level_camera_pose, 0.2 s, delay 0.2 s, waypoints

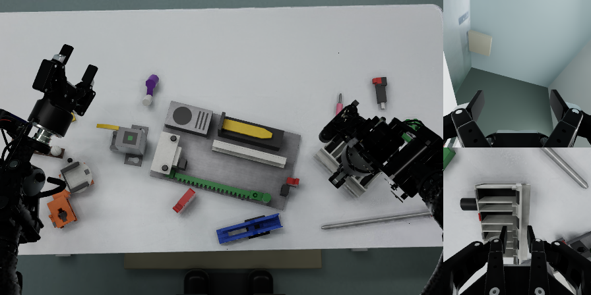R 276 1172 201, 0 100 0, -72 0 -69, 33. L -274 1002 397, 40 -4 91, -29 -95 9, 88. Camera 1243, 0 98 21, 100 0 0
R569793300500600500428500431033 L431751349540496591471405509088

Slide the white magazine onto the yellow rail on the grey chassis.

R568796301500600501428501431033
